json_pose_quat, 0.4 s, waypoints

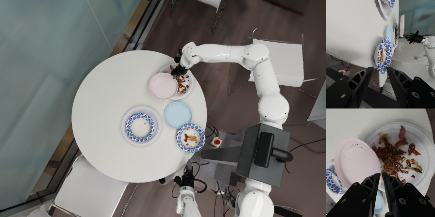R 471 -360 99, 23 27 -93, -61 -71 -36, 2. L 243 114 78, 15 -86 -49, 8 -48 87, 30. Camera 396 123 1346, 7 -21 -98, -95 -31 0
{"right": {"position": [0.471, -0.360, 0.099], "rotation": [0.171, -0.922, 0.341, -0.060], "gripper": 0.002}, "left": {"position": [0.243, 0.114, 0.078], "rotation": [0.503, 0.860, 0.070, 0.045], "gripper": 0.030}}

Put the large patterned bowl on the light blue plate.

{"right": {"rotation": [0.172, -0.922, 0.341, -0.060], "gripper": 0.000}, "left": {"position": [0.251, 0.067, 0.052]}}
